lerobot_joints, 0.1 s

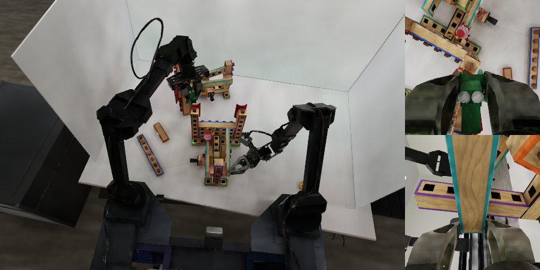R joints 9 37 45 68 89 -92, 149 -57 128, -53 84 -5, 13 2 -99, 31. L joints -20 17 -15 -13 97 -53, 366 104 285, -23 -14 -96, -53 85 0, 26. Camera -197 31 996, 50 3 -87, 7 -100 1
{"right_j1.pos": 9.0, "right_j2.pos": 36.8, "right_j3.pos": 44.9, "right_j4.pos": 68.1, "right_j5.pos": 89.5, "right_j6.pos": -91.5, "right_grip.pos": 46, "left_j1.pos": -20.2, "left_j2.pos": 16.6, "left_j3.pos": -14.5, "left_j4.pos": -13.2, "left_j5.pos": 97.3, "left_j6.pos": -53.3, "left_grip.pos": 38}

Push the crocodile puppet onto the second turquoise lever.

{"right_j1.pos": 9.0, "right_j2.pos": 36.8, "right_j3.pos": 44.9, "right_j4.pos": 68.1, "right_j5.pos": 89.5, "right_j6.pos": -91.5, "right_grip.pos": 0, "left_j1.pos": -22.5, "left_j2.pos": 19.4, "left_j3.pos": -19.8, "left_j4.pos": -12.0, "left_j5.pos": 99.1, "left_j6.pos": -55.6, "left_grip.pos": 0}
